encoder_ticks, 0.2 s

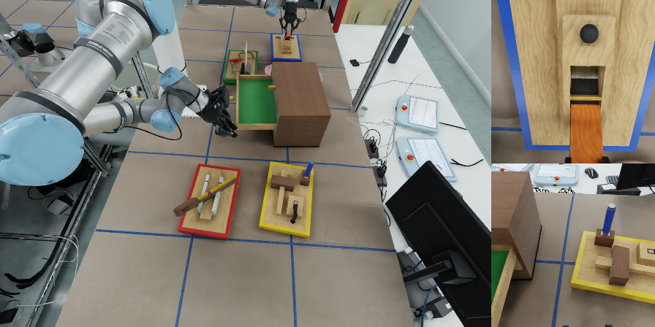R joints 20 -132 143 -45 67 71, 344 -472 276, 62 4 -79, 7 -100 0, 37. L joints -71 -111 -70 -138 -153 -142, 616 495 156, 1 -44 -90, 100 3 -1, 32. Camera 415 -1131 1006, -2 57 -82, 100 5 1
2277,543,3670,1532,2814,2852,37,1244,788,1253,479,306,428,32

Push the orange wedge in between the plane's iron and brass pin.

2277,543,3670,1532,2814,2852,36,1243,788,1264,468,306,430,0
